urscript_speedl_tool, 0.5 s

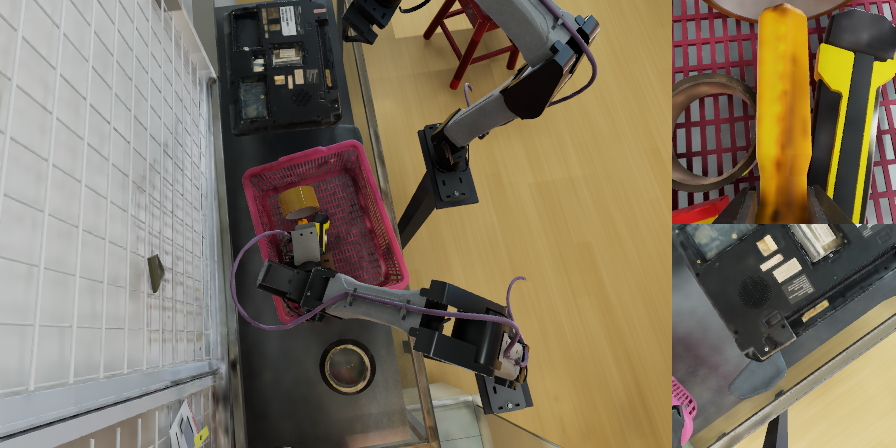R 43 618 570, -43 88 21, 46 1 89, 89. L -62 889 175, -10 82 57, 98 -1 19, 19. Camera 928, 0 96 27, 100 0 0

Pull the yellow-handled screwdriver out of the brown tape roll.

speedl(in_tool([0.000, 0.000, 0.000, 0.00, 0.00, 0.00]), a=5) # right
rq_move(0) # right
speedl(in_tool([0.000, 0.001, -0.001, 0.00, 0.01, 0.01]), a=5) # left
rq_move(255) # left
